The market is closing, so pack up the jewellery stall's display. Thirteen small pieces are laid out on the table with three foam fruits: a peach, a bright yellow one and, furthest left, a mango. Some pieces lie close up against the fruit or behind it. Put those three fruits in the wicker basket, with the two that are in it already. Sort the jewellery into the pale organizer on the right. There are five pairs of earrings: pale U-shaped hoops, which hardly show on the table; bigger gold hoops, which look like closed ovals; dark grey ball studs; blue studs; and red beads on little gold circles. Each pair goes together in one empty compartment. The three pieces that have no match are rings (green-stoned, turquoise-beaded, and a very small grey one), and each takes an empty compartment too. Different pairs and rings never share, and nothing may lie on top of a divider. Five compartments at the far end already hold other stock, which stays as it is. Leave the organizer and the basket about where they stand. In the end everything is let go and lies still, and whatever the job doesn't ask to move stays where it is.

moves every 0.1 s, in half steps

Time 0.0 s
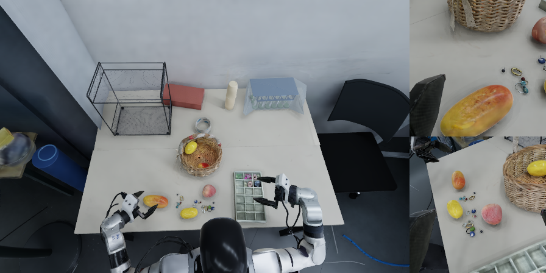C561 R548708304407526526532525591082e591711252 L447734302561541567577490437082e438720231

L500506503498510513500
L498510504497518527500
L497514506495526537500
L497518506494528538500
L497520506494528538500
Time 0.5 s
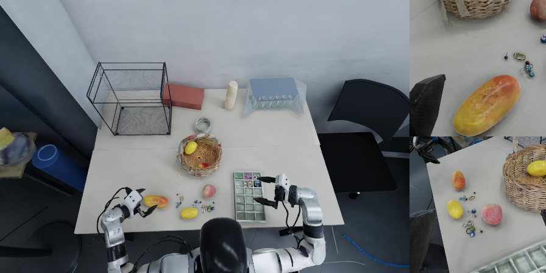C561 R548708304407526526532525591082e591711252 L447735303562554557566502425082e435716235

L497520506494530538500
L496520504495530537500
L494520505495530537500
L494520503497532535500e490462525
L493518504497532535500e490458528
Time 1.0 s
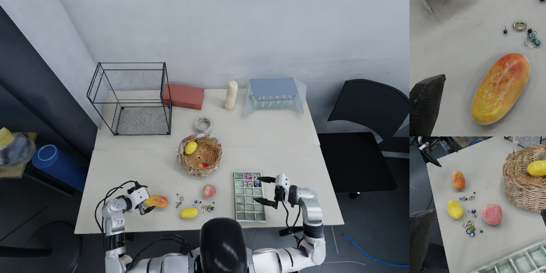C561 R548708304407526526532525591082e591711252 L447738304558570542547514413082e433710240

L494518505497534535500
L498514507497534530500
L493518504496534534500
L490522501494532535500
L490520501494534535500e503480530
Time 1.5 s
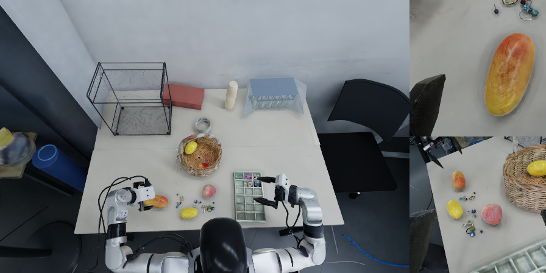C561 R548708304407526526532525591082e591711252 L447741306548584526515521403082e433706248

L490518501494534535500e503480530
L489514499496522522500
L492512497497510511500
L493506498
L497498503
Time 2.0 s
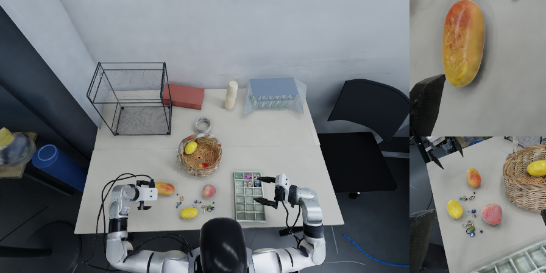C561 R548708304407526526532525591082e591711252 L446744305540590518499520402082e433704251

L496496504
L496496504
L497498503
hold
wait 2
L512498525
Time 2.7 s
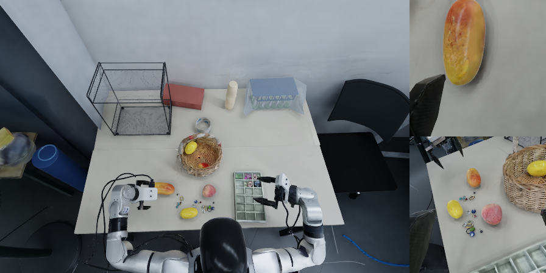C561 R548708304407526526532525591082e591711252 L446743306540590519499521402082e433704252

L519498542
L521504543
L506510522494496503500
L505510517494498503500e505490520
L508506517e505486520
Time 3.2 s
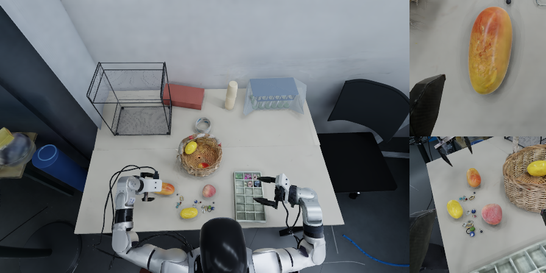C561 R548708304407526526532525591082e591711252 L449742315538590520499522402082e436706260

L512508519
L512508513
L509506513
L506502513
L506502513
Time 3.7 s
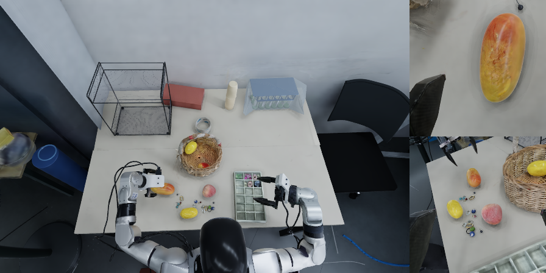C561 R548708304407526526532525591082e591711252 L451743318540590519499521402082e438705264

L506502513e504486513
L505502509e502484509
L504504502
L506506497
hold
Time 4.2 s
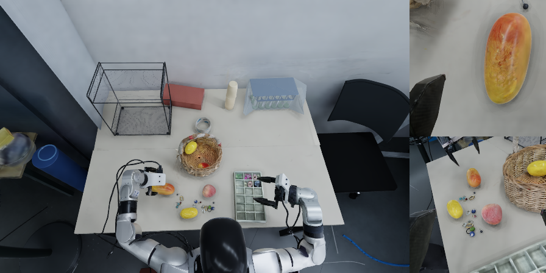C561 R548708304407526526532525591082e591711252 L451744320538591518499520402082e438704266

hold
L503496500
hold
hold
hold
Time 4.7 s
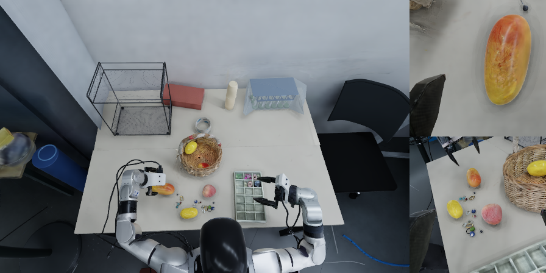C561 R548708304407526526532525591082e591711252 L452743320539590518499520402082e438704266

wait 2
L510528502
L518550502
L520560501
L511556501
L504548499
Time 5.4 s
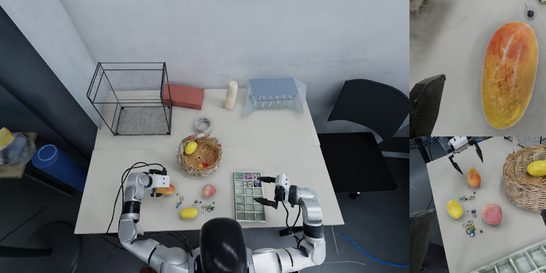C561 R548708304407526526532525591082e591711252 L455752320540590519500521402082e439707266

L501542499
L497534497
L499530499
L497522497
L497522497
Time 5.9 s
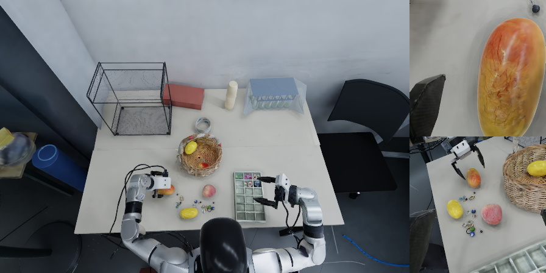C561 R548708304407526526532525591082e591711252 L456757321540590519500521402082e440710266

L496522496
L499524496
L499526496
L499520496
L496514496
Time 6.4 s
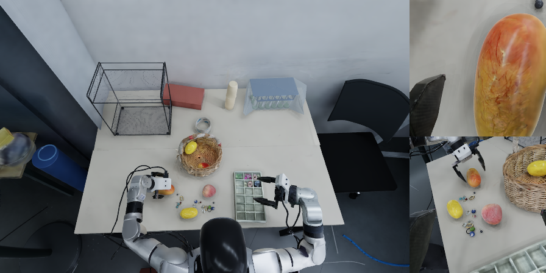C561 R548708304407526526532525591082e591711252 L456760321540590519500521402082e441711267

L496510496
L497510494
L499508496
L499508496
L500506497
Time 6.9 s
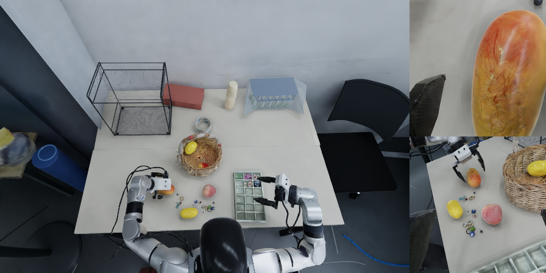C561 R548708304407526526532525591082e591711252 L455761320539590519500521402082e441711267

L500504497
hold
hold
hold
hold
L500500500500500500460
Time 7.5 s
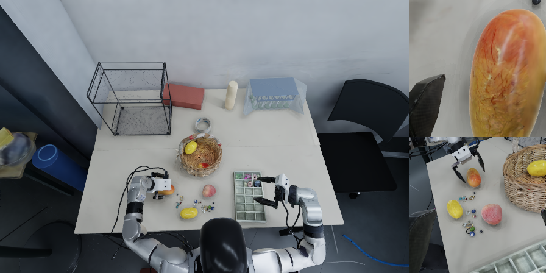C561 R548708304407526526532525591082e591711252 L455761320539590518499520402075e441711267

L500500500500498500460
L500500500500498500465
L500500500500500500484
L497498500500500500488
L499498501500500500488
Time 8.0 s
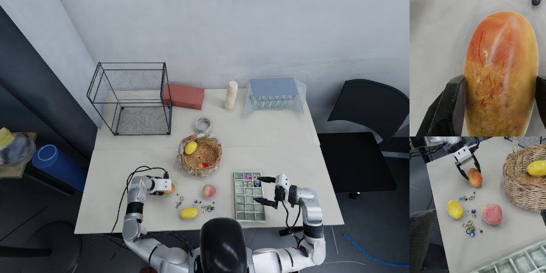C561 R548708304407526526532525591082e591711252 L455761320539590518499520402047e441711266

L499498501500500500488
hold
hold
hold
hold
L503464503501498499490
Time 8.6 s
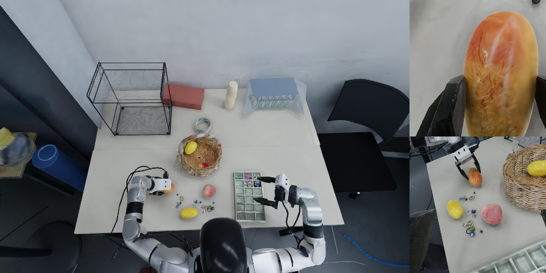C561 R548708304407526526532525591082e591711252 L455761320539590518499520402046e441711267

L507428505500494497490
L523404517503482489490
L541402527505470479490
L550418531505462476490
L548430532505460476490
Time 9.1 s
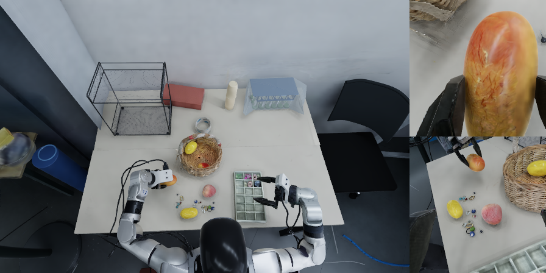C561 R548708304407526526532525591082e591711252 L460744324542587527518522404046e439705266

L548438532505458476490
L545440532507458478490
L548444532508460476490
L549448533508460476490
L548452535508460476490
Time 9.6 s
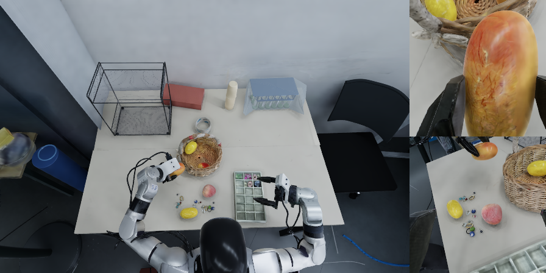C561 R548708304407526526532525591082e591711252 L471732332544578545549521416046e441704269

L548454532508460476490
L545460532510458478490
L545462532511458479490
L548470532509460481490
L548474532509460481490
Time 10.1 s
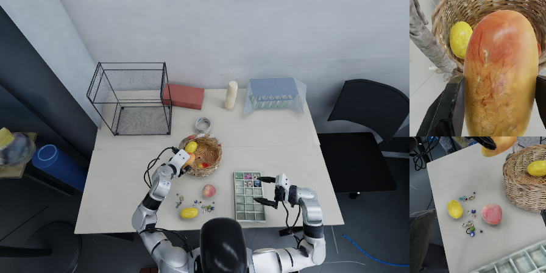C561 R548708304407526526532525591082e591711252 L483725340539568562575516435046e450709277

L549480533512460481490
L545484535514458482490
L538488539516454485490
L542496537513456485490
L551500535515460484490
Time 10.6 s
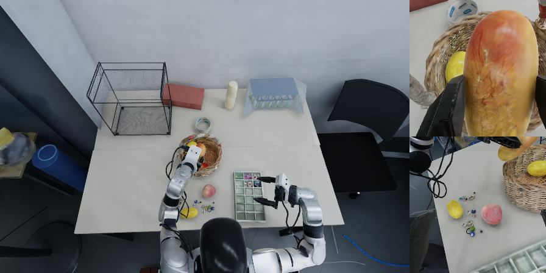C561 R548708304407526526532525591082e591711252 L494723347528557577591510459046e468718283

L551508535513460485490
L542512543518454487490
L545518546518456487490
L526538546512466492490
L512552543504476499490
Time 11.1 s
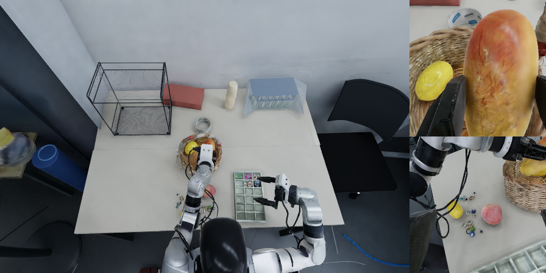C561 R548708304407526526532525591082e591711252 L505730356509548587599499490046e487724280

L502540528503488503490
L495542521491496502490
L488538519487500504490
L485540516484500504490
L485532513486500502490
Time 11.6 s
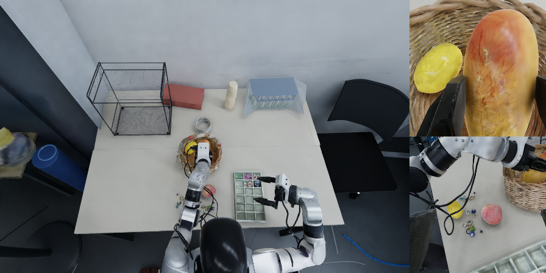C561 R548708304407526526532525591082e591711252 L501742360504557582600499496046e486721282

L487522512487502504490
L488516511487502504490
L494516508489502502490
L497514506491502502490
L498504504
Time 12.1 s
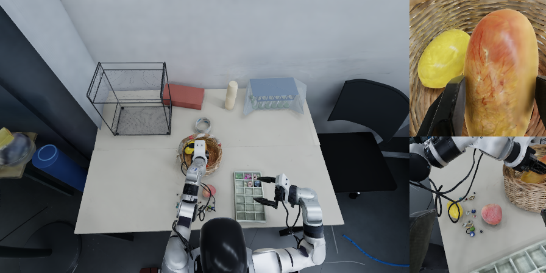C561 R548708304407526526532525591082e591711252 L498747362503565576600499497046e484716285

L500500506498504504490
L500498506498504504490
L498500507497502503490
L497500508497502503490
L497498508
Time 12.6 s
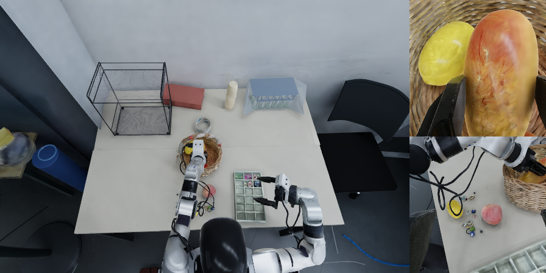C561 R548708304407526526532525591082e591711252 L496750362503570572600498497046e484712287

L498494507
L503490506503502506490
L504486507504502504490
L504484507504502504490
L503484506507504505490
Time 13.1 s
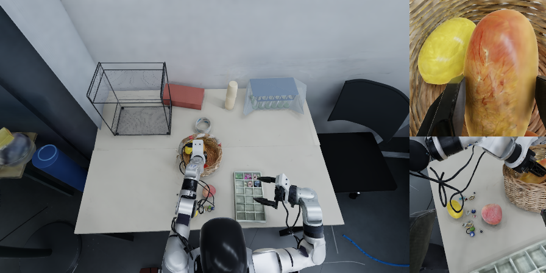C561 R548708304407526526532525591082e591711252 L496750362503571571600499497046e484711287

L503486506504504504490
L503490506
hold
hold
hold
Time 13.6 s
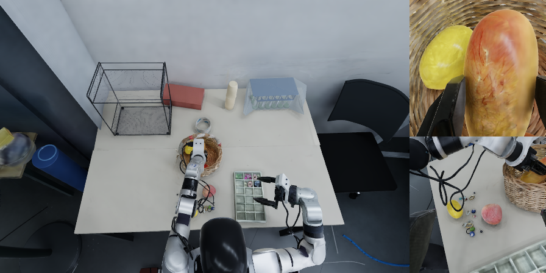C561 R548708304407526526532525591082e591711252 L496749363503570571600500495046e484710288

hold
L500498500501500499516
L500498500501500499516
L500498500500500500512
L500504497
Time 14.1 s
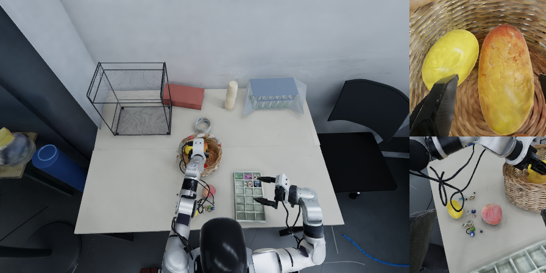C561 R548708304407526526532525591082e591711252 L496748363504569572600500495061e484710287

L500506497
hold
hold
L519476494516500499500
L537456488528502498500
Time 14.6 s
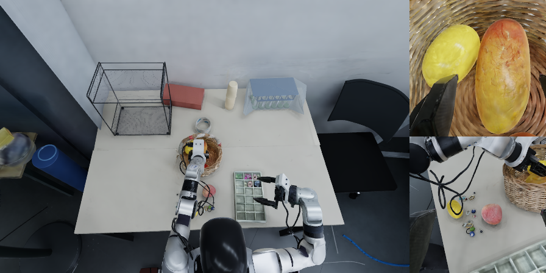C561 R548708304407526526532525591082e591711252 L497749362503567574600501496061e484713286

L552422477541502498500
L562392476548504497500
L543394455537512496520
L525400439523520498520
L503438424507532499511
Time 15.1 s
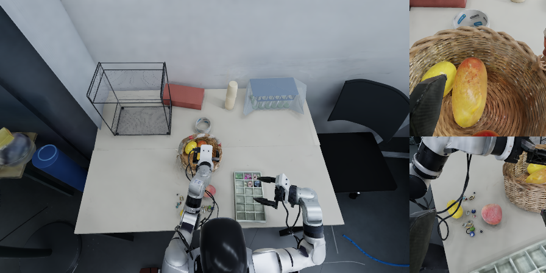C561 R548708304407526526532525591082e591711252 L505728354510545588599501488080e485725279

L491482416493542501500
L480514416486546502500
L488522416483550502500
L487528414483550502500
L487526414483550499500
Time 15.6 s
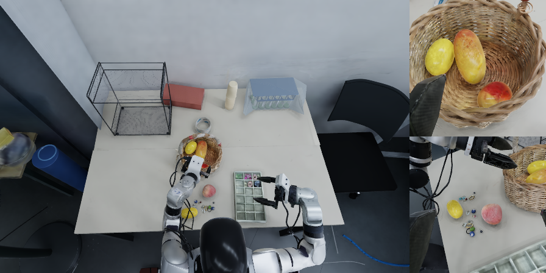C561 R548708304407526526532525591082e591711252 L498730338533553578591504459081e467727276

L493524412483550499500
L493524415484550501500
L481524417484546504500
L480522418486546502500e400452437
L481518420487546501500e411446432
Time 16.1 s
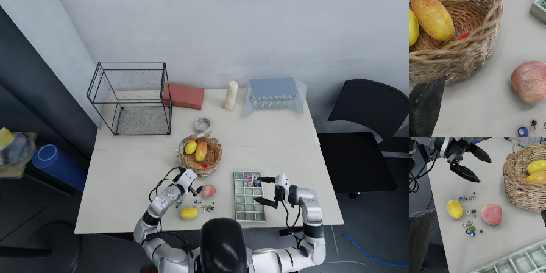C561 R548708304407526526532525591082e591711252 L492736320553564555571503429081e446721266

L480518421489546502500
L487514423492546500500
L472512431497542506500
L472510439498538507500
L474506451500534506500
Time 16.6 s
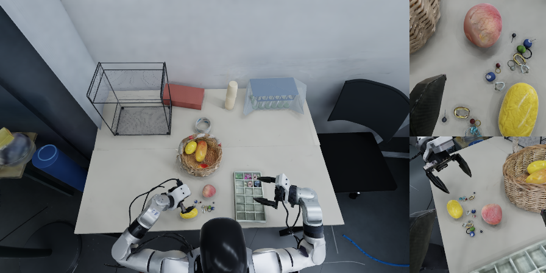C561 R548708304407526526532525591082e591711252 L487741302565571528543497410081e435711253

L478502461501526504500
L481496482504514502500
L483494491506510503500
L483496491506510503500
L479500489504508504500
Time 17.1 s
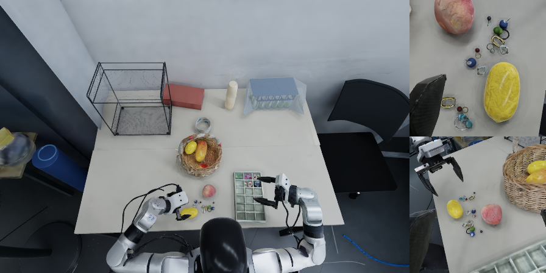C561 R548708304407526526532525591082e591711252 L485742296567572519530497405081e433707248

L482498492504506504500
L483496494503506503500
L483496494503506503500
L482498495503504503500
L482498498504502504500
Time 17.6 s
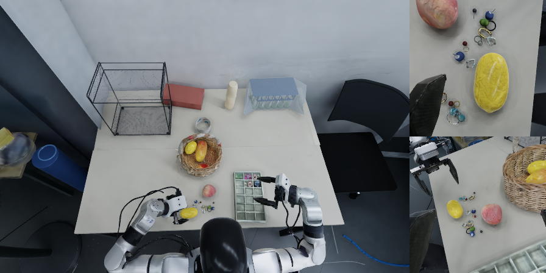C561 R548708304407526526532525591082e591711252 L483743291567574512521497402081e432705246

L484498504
L487496506
L488494508
L490496509
L490496509
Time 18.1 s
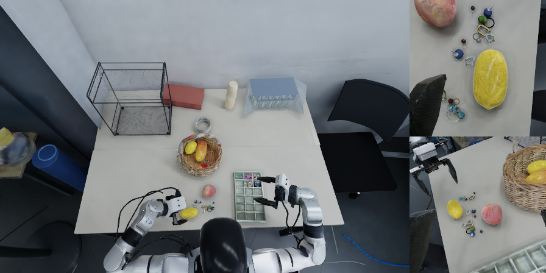C561 R548708304407526526532525591082e591711252 L483743291566574512520498402081e432705245

L491496508
L491496508
L494496505
L497500503
hold
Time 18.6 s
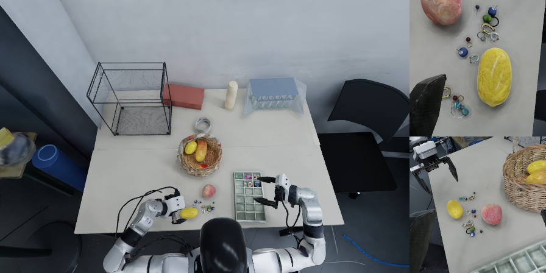C561 R548708304407526526532525591082e591711252 L482742292566574514522499402081e432705245

hold
hold
L513524502499500499482
L525548504500500500482
L521546502499500501490
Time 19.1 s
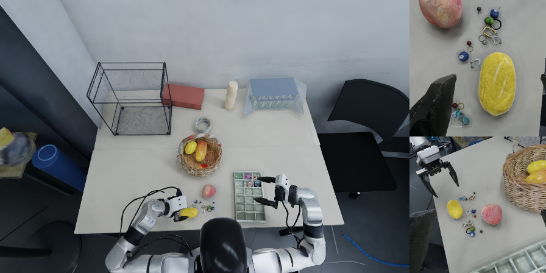C561 R548708304407526526532525591082e591711252 L484746293566573515522499403064e433708246

L514550498
L510548499
L511548501
L508532500
L506526497
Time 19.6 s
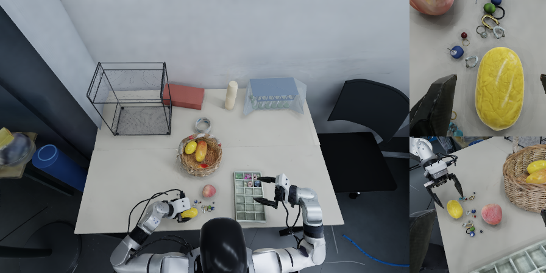C561 R548708304407526526532525591082e591711252 L486755293565574514523498403064e434713247

L504524499
L504522499
L504522496
L504516496
L504516496
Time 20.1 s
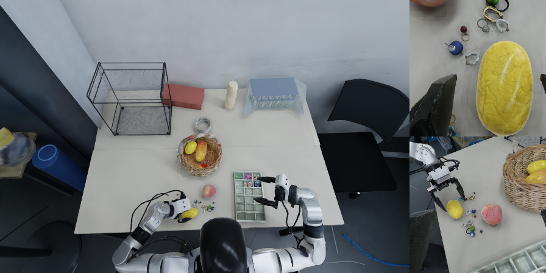C561 R548708304407526526532525591082e591711252 L486759293565574514523499403064e435715247

L504518496
L504518496
L504512496
L504506496
L506504495
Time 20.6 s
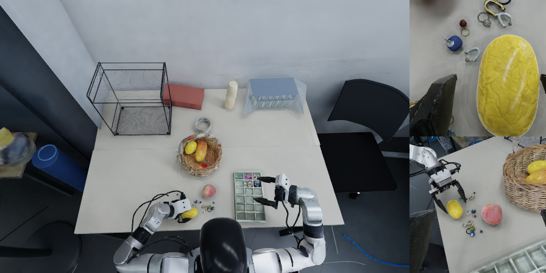C561 R548708304407526526532525591082e591711252 L486761293565575514523499403064e436716247

L506502495
L506502495
L504500496
L503500497
L503500497
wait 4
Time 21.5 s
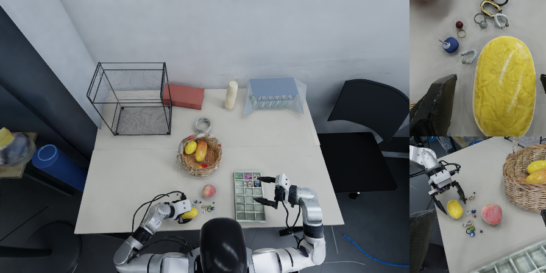C561 R548708304407526526532525591082e591711252 L487762292566574514522499402064e436717247

L500500500500500500460
L500500500500500500460
L500500500500500500474
L500500500500500500489
L500500500500500500489
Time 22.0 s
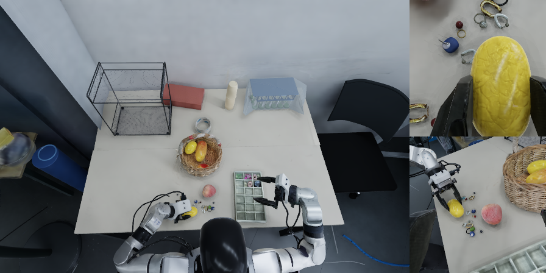C561 R548708304407526526532525591082e591711252 L487762292566574514522499402035e436716247

L500500500500500500489
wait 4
L501462504
L502426509501496499490
L511402533502482493490
L520402552502468487490
L524422568502458487490
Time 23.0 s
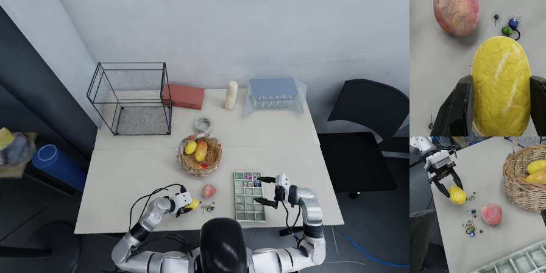C561 R548708304407526526532525591082e591711252 L489746300566572524533501406035e435713252

L520444566499456487490
L511470544498470491490
L506474546499468493490
L509470560502462493490
L511474544502472493490
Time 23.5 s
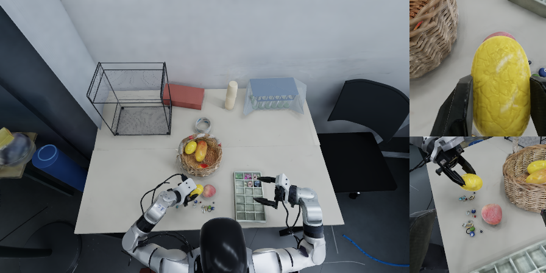C561 R548708304407526526532525591082e591711252 L494738312563566542555500417035e441718262

L504478545500468494490
L505474555503462494490
L512466570506456492490
L507470570505454493490e563518551
L504476567506454495490e559512541
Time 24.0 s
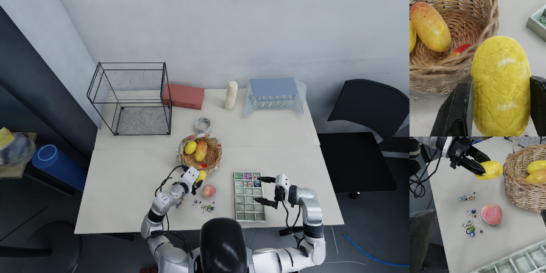C561 R548708304407526526532525591082e591711252 L497732325550561562578500437035e454724272

L507478564507456493490
L513482561509458492490
L507482564512456495490
L505484568511454498490
L505484571513454499490e537490520
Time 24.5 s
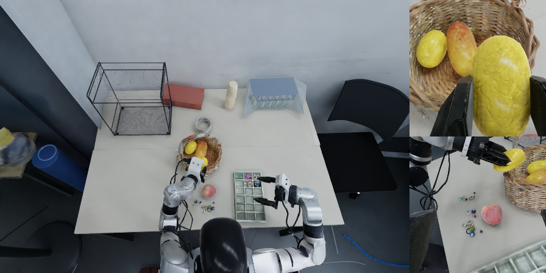C561 R548708304407526526532525591082e591711252 L499730339529554579594498466035e467726277

L509496575506456503490e536478527
L515506579498458504490
L515532567483470505490
L506552551471480507490
L503546533474490507490
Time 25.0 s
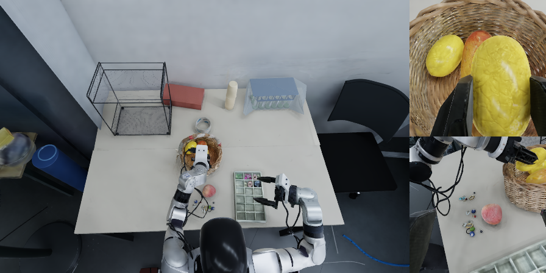C561 R548708304407526526532525591082e591711252 L500735353508562578600499491035e475720283

L506542522477496505490
L506532516483498505490
L505528514484498504490
L506520513489500502490
L505514512491500502490
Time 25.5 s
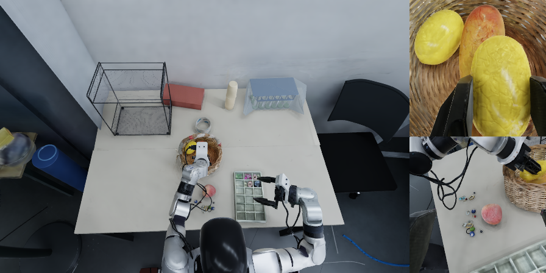C561 R548708304407526526532525591082e591711252 L500744355504573568600499495035e479714286

L507506510496502504490
L508504509496502504490
L507502510496502504490
L505502509496500504490
L504502507
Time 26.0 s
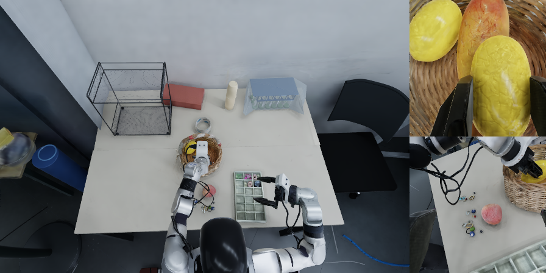C561 R548708304407526526532525591082e591711252 L500748356503577563600499496035e481710288

L505496506
L504492504
L506492503
L504490502
L504490502
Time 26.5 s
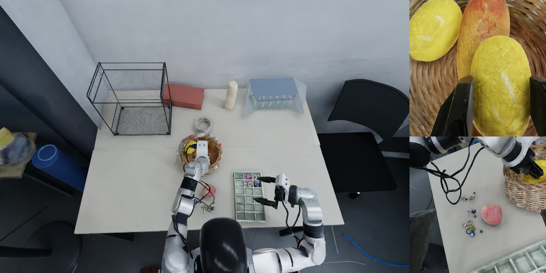C561 R548708304407526526532525591082e591711252 L500748357503577563600499496035e482709288

L504490502
L506492503
L504492504
L503494503
hold
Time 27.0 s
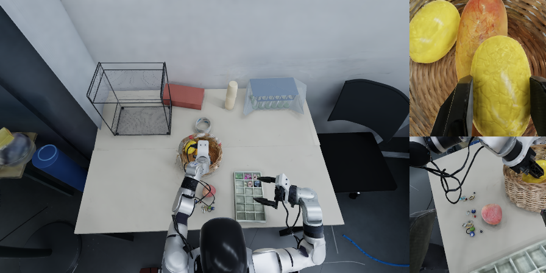C561 R548708304407526526532525591082e591711252 L501748357502577563600501495035e482708288

hold
hold
L500498500500500500516
L500498500500500500516
L500500500499500499511
